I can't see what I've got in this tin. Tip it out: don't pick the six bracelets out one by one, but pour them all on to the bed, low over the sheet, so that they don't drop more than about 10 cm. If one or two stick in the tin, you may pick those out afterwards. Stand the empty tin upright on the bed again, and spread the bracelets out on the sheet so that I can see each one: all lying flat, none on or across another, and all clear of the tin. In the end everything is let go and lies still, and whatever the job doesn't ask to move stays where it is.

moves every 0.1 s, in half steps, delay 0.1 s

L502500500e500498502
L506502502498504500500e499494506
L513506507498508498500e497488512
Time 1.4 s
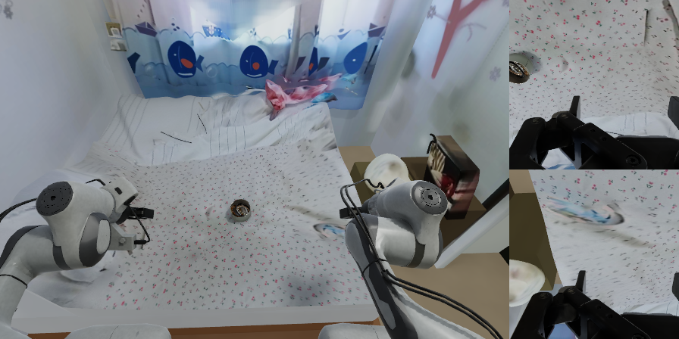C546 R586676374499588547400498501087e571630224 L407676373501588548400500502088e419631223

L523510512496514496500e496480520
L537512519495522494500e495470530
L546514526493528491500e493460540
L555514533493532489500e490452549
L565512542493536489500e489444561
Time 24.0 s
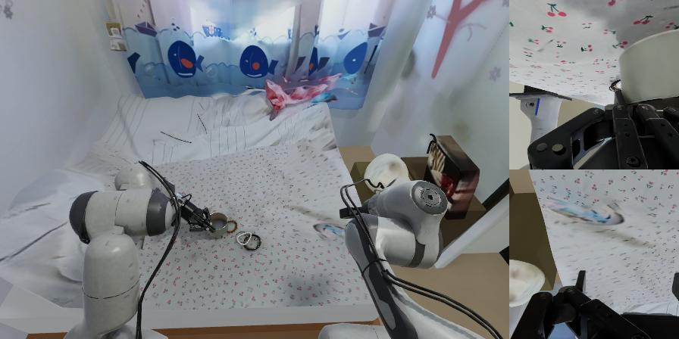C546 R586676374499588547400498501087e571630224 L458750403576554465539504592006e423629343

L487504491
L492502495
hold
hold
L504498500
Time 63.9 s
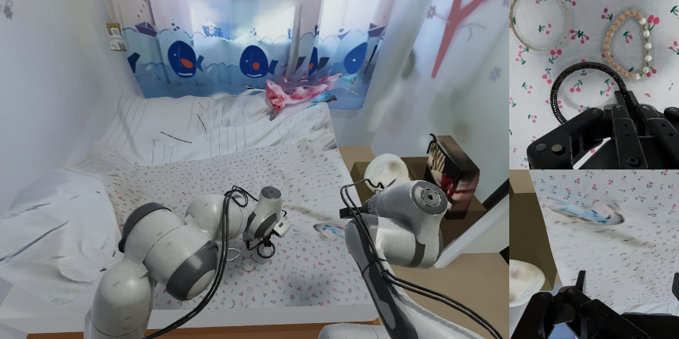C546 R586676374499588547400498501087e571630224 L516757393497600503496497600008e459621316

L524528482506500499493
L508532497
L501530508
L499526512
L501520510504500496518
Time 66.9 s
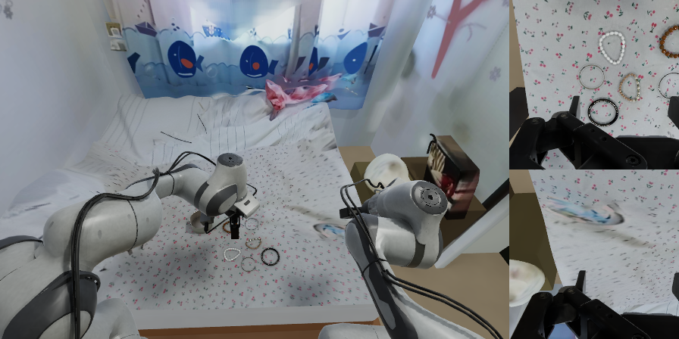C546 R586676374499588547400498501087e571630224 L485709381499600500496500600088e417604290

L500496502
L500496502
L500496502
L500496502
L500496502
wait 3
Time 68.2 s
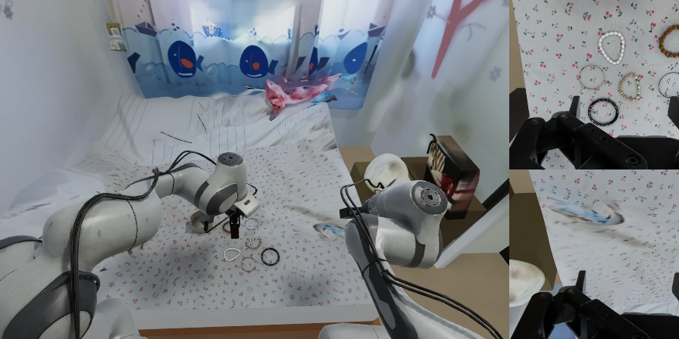C546 R586676374499588547400498501087e571630224 L485708381499600500496500600088e417604290

hold
hold
hold
hold
hold
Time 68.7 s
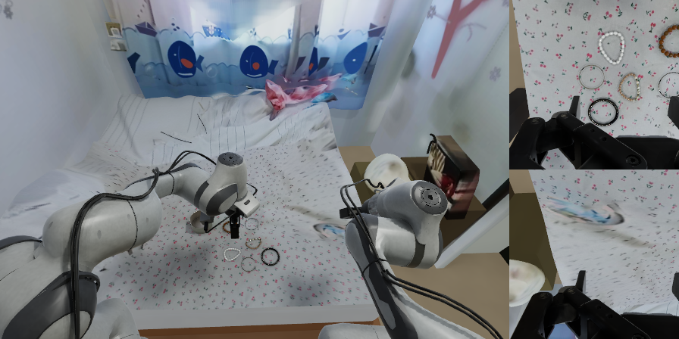C546 R586676374499588547400498501087e571630224 L485708381499600500496500600088e417604290

hold
hold
hold
hold
hold
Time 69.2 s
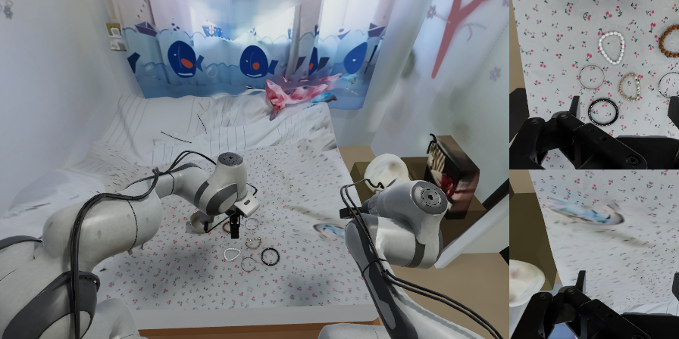C546 R586676374499588547400498501087e571630224 L485708381499600500496500600088e417604290

done
